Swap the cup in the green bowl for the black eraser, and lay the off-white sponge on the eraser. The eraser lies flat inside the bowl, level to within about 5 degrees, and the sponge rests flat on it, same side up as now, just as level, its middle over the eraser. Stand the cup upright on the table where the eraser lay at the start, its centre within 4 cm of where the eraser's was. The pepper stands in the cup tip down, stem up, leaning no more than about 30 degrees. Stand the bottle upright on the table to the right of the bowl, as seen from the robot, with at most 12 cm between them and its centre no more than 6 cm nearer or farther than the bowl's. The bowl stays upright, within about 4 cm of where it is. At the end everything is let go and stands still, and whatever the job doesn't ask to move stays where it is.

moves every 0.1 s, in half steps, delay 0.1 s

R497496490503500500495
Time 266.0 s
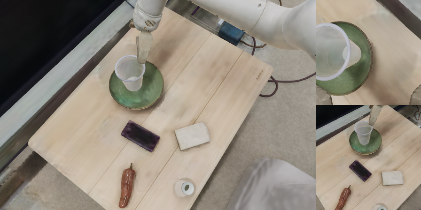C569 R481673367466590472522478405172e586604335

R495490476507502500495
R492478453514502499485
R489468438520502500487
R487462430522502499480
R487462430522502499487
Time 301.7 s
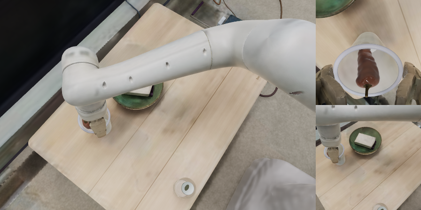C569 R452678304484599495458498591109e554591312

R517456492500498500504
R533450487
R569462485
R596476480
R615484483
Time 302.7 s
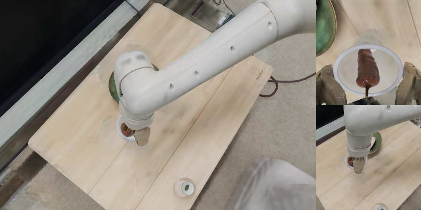C569 R485670296485599494457498590109e581574322

R506518498
R503508498
hold
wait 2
R499514498
R499528498
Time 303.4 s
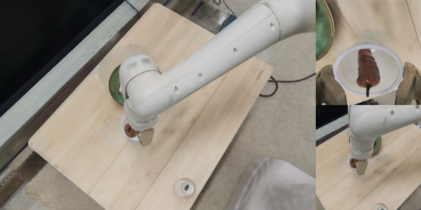C569 R486673296484599495457498591109e582575323

R503532498
R502526499
R502514499
R502506499
hold
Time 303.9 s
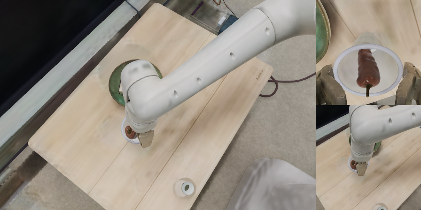C569 R486678295484599494458498591109e581577324

hold
R499500498500500500520
R499500498500500500520
R500500500500500500513
hold
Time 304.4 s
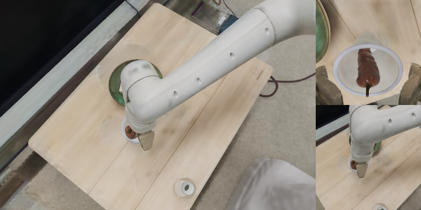C569 R486678295484599494458498591127e581577324

hold
hold
R502484499
R503466500
R508434497
R511410494
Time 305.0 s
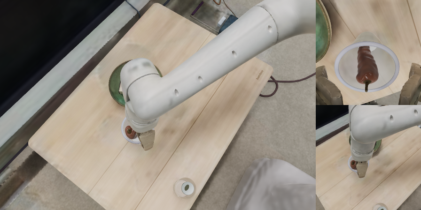C569 R487674295485599494457499591127e582574323

R522392476503500500494
R534386459503500498494
R554402432504500495488
R566422415505500494488
R574448399506498491488
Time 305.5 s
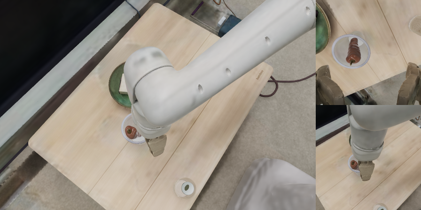C569 R497651284488599496459498591116e589561317

R576462392506498491488
R577474389504496489488
R575474393506496491488
R559486415505498494488e496466465
R543496435504498495488e494472469
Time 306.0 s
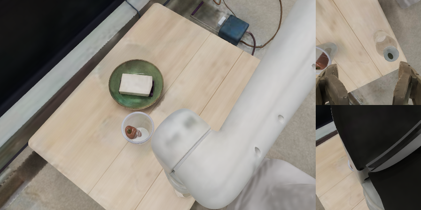C569 R515644261497600500459498591096e592552310

R523514465502498496488
R510526483502498499488
R504520495500500500488
R500508497500498500492
hold
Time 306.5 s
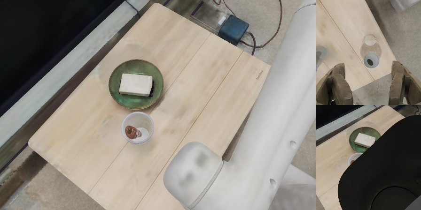C569 R521647252499600502458498591073e590550306

hold
hold
R500510500
R500522500
R502536499
R502544499
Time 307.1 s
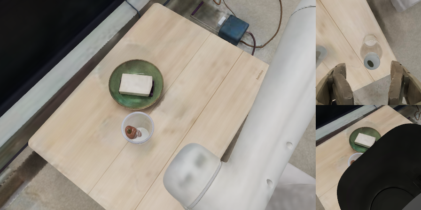C569 R520650252499600502457498590071e589551307

R502538499
R500530500
R500516500499500498460
R502506499499500498460
R500500500500500500460
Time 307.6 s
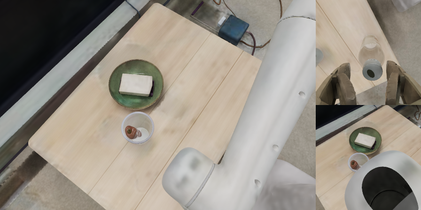C569 R520657252500600502457498590048e586554308

R500500500500500500462
R500500500500500500471
R500500500500500500471
R500484500500500500471
R501470502
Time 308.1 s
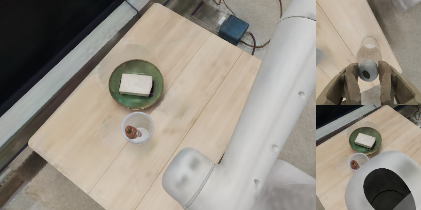C569 R521657252500600502457498590030e586553308

R503456518
R508452534
R519466568
R527482592
R535492619
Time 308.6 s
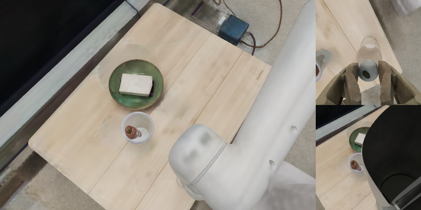C569 R523649261500600502455498590030e596550309

R538496629
R534496637500506500490
R527496638500506500490
R519496638500506500490
R514498638
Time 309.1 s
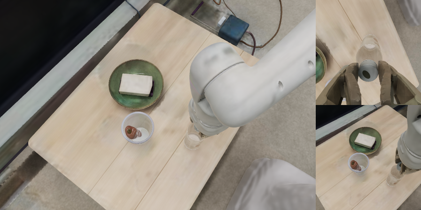C569 R531648293500600502456498590030e615548314

R504498638
R497500635
R489500634
R483500633
R473502631
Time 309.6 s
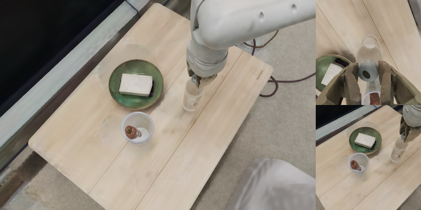C569 R530647327500600502456498590030e619553320

R465502627e455528524
R455502622e440530520
R448500620
R443504611
R442506606
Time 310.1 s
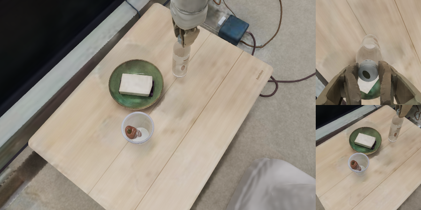C569 R520646359500600502457498590030e607562326

R453512583
R463518561e434530502
R479528531e458510497
R488530517
R497520502
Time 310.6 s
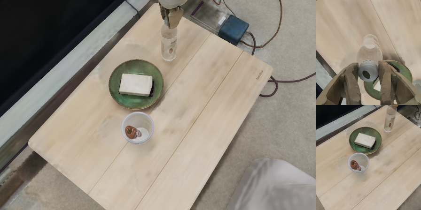C569 R511650376500600502458498591030e592571328

R500508500
hold
hold
R500512500
R500526500
R503530500
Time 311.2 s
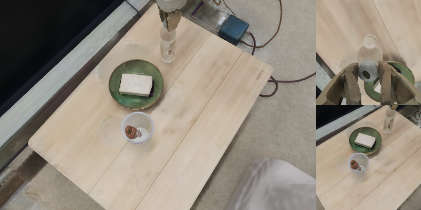C569 R511653376500600502457498590030e591572328

R503524500
R503512500e496492495
R502504499e496490495
R502504499
R500504500
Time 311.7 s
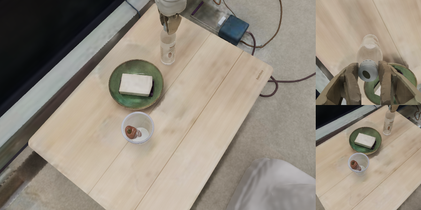C569 R511657376499600502458498591030e591572329

R502504499
R502504499
R502504499
R502504499
R502504499
R502504499
hold
R500502500500500500529
R500502500500500500529
R500502500498500501524
R500498500498500501505
R500482500
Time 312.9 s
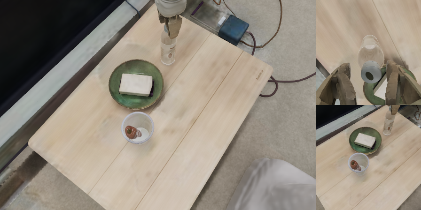C569 R511658376500600502457498590057e591572328

R498464501
R503434500501500502505e501462482
R507414500501500502505e506450475
R529412498501500502522
R548424491501500502519
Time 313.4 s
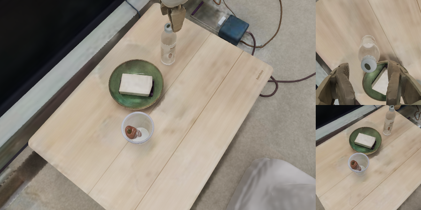C569 R514646375500600501457499590066e592566326

R551444494501502502519
R538456497501502502511
R518476497500500503506e516474488
R506488498e504482489
R501492502
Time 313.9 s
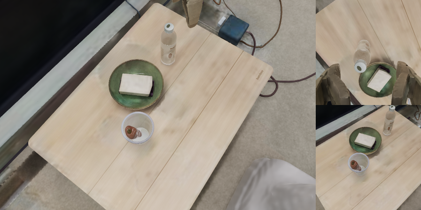C569 R522637374500600501457499590089e600558323

R497494500
R497494500
R497494500
R497494500
R497494500
R497494500
R498496501
hold
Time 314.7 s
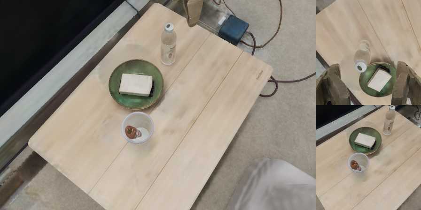C569 R522636374499600501457498590089e600557322

hold
hold
hold
hold
hold
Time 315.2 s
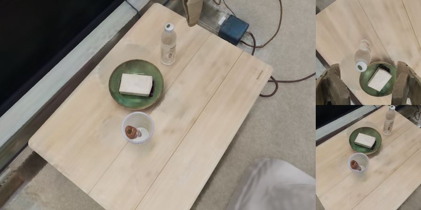C569 R522636374499600501457498590089e600557322

hold
hold
hold
hold
hold
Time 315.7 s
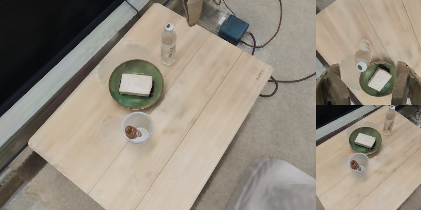C569 R522636374499600501457498590089e600557322

hold
hold
hold
hold
hold
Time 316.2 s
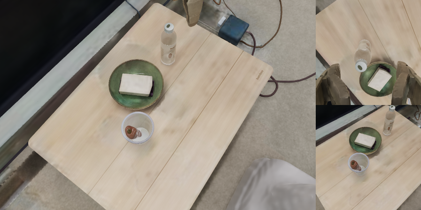C569 R522636374499600501457498590089e600557322

done
